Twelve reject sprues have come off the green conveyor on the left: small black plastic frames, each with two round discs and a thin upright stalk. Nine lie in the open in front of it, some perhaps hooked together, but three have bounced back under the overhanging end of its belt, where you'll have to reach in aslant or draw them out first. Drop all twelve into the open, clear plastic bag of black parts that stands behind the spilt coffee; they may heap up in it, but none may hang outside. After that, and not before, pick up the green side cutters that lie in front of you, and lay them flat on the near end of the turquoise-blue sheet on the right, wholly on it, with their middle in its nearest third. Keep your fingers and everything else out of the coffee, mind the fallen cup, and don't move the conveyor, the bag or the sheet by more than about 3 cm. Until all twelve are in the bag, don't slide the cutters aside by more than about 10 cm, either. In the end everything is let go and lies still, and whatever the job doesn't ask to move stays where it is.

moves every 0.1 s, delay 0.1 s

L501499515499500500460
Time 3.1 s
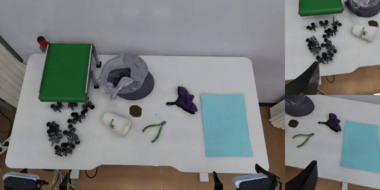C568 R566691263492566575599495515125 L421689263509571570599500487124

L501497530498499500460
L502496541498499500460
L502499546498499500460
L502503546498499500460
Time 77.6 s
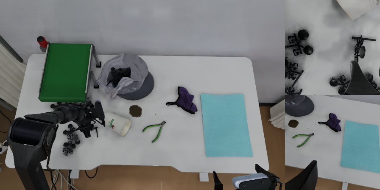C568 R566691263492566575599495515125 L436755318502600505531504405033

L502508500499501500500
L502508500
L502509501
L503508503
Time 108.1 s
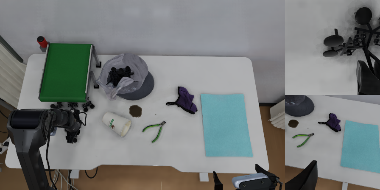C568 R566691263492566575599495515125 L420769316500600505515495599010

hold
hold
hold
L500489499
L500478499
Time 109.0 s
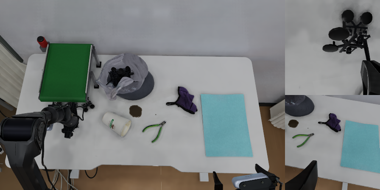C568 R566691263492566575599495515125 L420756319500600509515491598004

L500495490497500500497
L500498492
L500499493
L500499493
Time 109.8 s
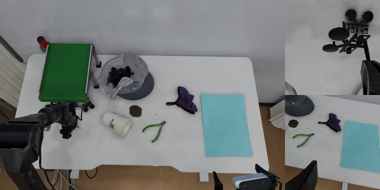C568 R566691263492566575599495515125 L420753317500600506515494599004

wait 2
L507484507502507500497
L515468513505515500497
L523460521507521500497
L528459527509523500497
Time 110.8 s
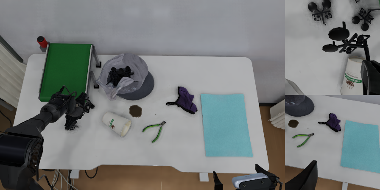C568 R566691263492566575599495515125 L433736326504599516546484587004

L525480525507516501497
L526482525507516501497
L528484526507517501497
L526486525506516501497
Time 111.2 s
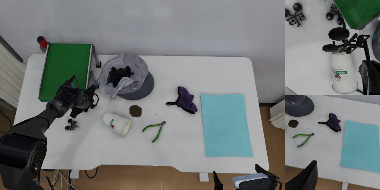C568 R566691263492566575599495515125 L442729334507597523561478576004

L528487526506516501497
L530488527507517501497
L528489525507515501497
L530490527507515501497
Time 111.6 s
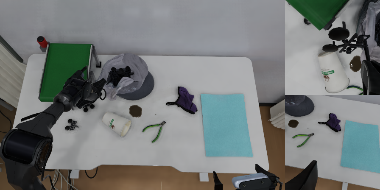C568 R566691263492566575599495515125 L450725341511596527574474562004

L533490529507516501497
L531491527507515501497
L532492528508515501497
L534493530508515501497
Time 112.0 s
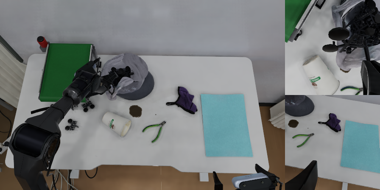C568 R566691263492566575599495515125 L460722349515594532583471548004

L533494529508515501497
L535496529508515502497
L536498530509515502497
L535499529509514501497
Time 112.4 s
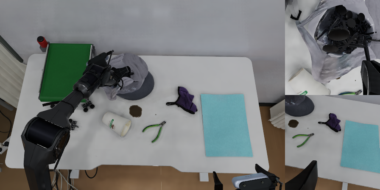C568 R566691263492566575599495515125 L470721358519591536590469532004

L534504528507513501497
L534509529506511501497
L531510525505508501497
L525517519503506500497
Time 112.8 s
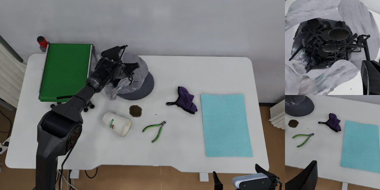C568 R566691263492566575599495515125 L481724367522589539593469518004

L519521515502504500497
L513518511502503500497
L509516508
L508512507503501499497
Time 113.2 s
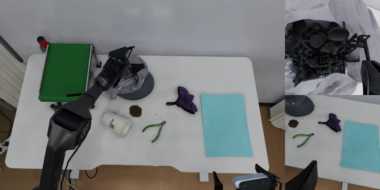C568 R566691263492566575599495515125 L485732369523590538594470515004

L508505508504501498497
L507500508504501498525
L506498506503501498525
L506497506503501499517
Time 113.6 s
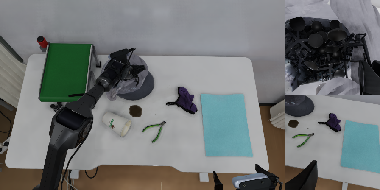C568 R566691263492566575599495515125 L485735370523590538594470515018

L506497506503501499500
L506497506503501499500
L505497505503501499500
L503497504
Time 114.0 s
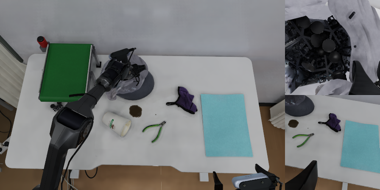C568 R566691263492566575599495515125 L486735370523589539594469514027

L502486502
L501475501
L500479499
L499485498
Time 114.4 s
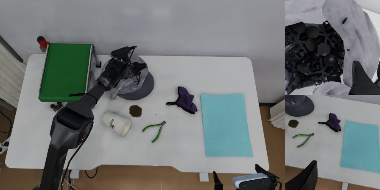C568 R566691263492566575599495515125 L487731372524588541594468513027

L498492498
L498496497
L498496498
L498496498
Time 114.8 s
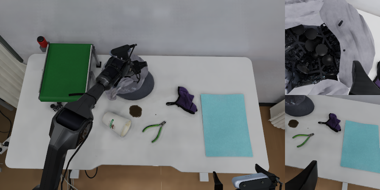C568 R566691263492566575599495515125 L487729372524588541594468513027

L499496498
L499497499
L499498500
hold
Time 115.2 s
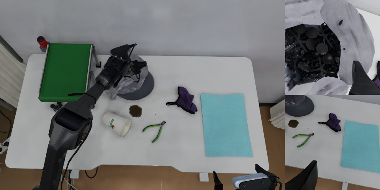C568 R566691263492566575599495515125 L487728371524588540594468513027

hold
hold
L489500489501502501500
L479499479501503502500
L473498475502504503500
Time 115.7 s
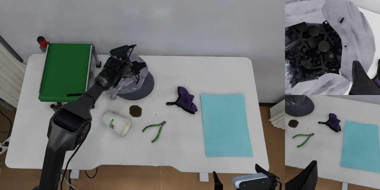C568 R566691263492566575599495515125 L486728369524589540595470511027

L471500475503504503500
L468501475504503502500
L469502476504503502500
L469503475504503502500
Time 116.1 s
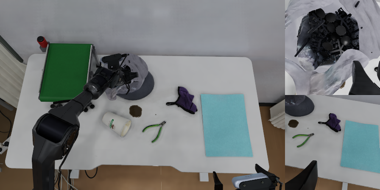C568 R566691263492566575599495515125 L476727359522589540596473505027

L469504474504503503500
L470505475503502503500
L469506475503502503500
L468507474503502503500
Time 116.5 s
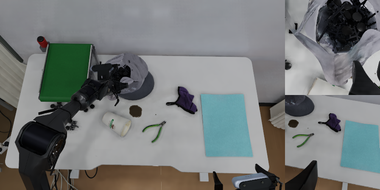C568 R566691263492566575599495515125 L466727350521588542597477500027

L469508475503502503500
L469509475503501503500
L468510474503501503500
L469509475503500503500
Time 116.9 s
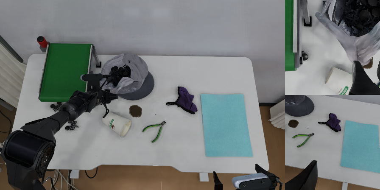C568 R566691263492566575599495515125 L456729341519588544598482495027

L469511475503500503500
L468512474503499503500
L469512475503500504500
L469514475503499503500
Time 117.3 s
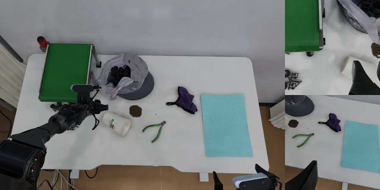C568 R566691263492566575599495515125 L446731332516588546599486493027

L468515475503498504500
L470516476503499504500
L470518477502499504500
L469520477502498504500
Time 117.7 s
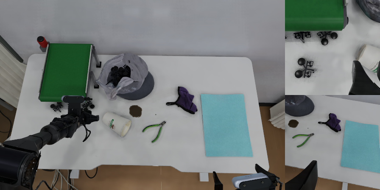C568 R566691263492566575599495515125 L436736324511587548599491493027

L470520478502498504500
L472526480502498505500
L474531481501498505500
L476531483501498505500
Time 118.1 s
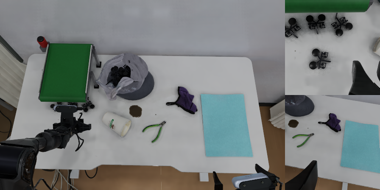C568 R566691263492566575599495515125 L427742318507586550600496493027

L481522488500497503500
L486520492500497502500
L490521495500496501500
L491522495500497500500
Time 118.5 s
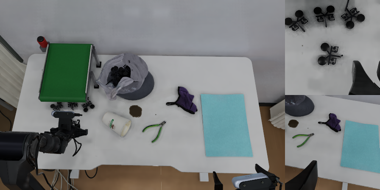C568 R566691263492566575599495515125 L422749316504586551600500493027

L491519495499496500500
L492516495499497500500
L494514495
L495513497
